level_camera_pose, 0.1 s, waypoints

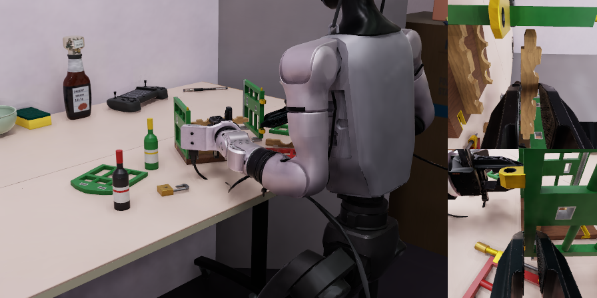R 92 385 1307, -93 26 -25, -26 1 97, 10. L -21 376 1269, -27 1 96, 0 -100 1, 15. Camera 466, 0 32 95, 100 0 0
R523596577407526475474501597010 L495594567473501596500400501015

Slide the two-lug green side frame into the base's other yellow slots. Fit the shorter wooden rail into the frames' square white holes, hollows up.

R522599575406526476475501597000 L495595569473501596500400501000
